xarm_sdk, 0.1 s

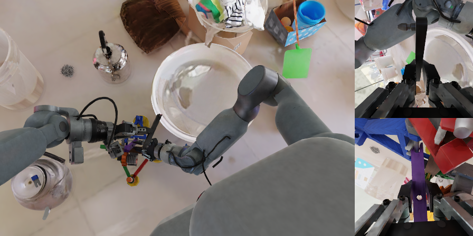R 391 135 159, 63 63 -46, -77 45 -45, 20. L 334 52 432, -24 -82 -53, 25 47 -85, 10. Camera 110 68 1198, 28 -14 -95, -44 -90 0
right.set_servo_cartesian([390.8, 135.0, 158.7, -135.7, 50.1, -83.2])
right.set_gripper_position(167)
left.set_servo_cartesian([334.1, 52.4, 431.7, -121.9, 4.9, 160.4])
left.set_gripper_position(82)

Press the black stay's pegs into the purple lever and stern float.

right.set_servo_cartesian([394.7, 130.5, 156.9, -139.9, 52.6, -86.1])
right.set_gripper_position(0)
left.set_servo_cartesian([334.2, 52.6, 431.6, -121.9, 4.9, 160.4])
left.set_gripper_position(0)
